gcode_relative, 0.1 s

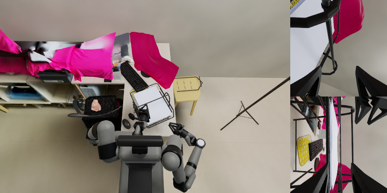R 237 -211 243, 59 81 -1, 3 0 100, 31. L 333 -32 324, 94 -21 -28, 31 18 93, 49. Camera -143 -11 1314, 50 -1 -87, 1 -100 1

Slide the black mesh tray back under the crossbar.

M2
